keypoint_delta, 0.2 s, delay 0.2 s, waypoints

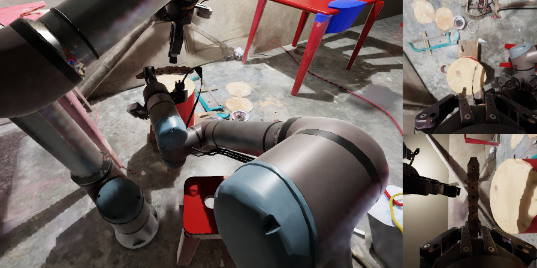R -182 346 602, -37 0 93, -3 100 -1, 25. L -96 300 634, -26 96 -4, 17 0 -99, 40. Camera 733, 0 73 68, 100 0 0

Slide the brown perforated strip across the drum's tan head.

R499502500500525500502475501 L499500500500501504502501495
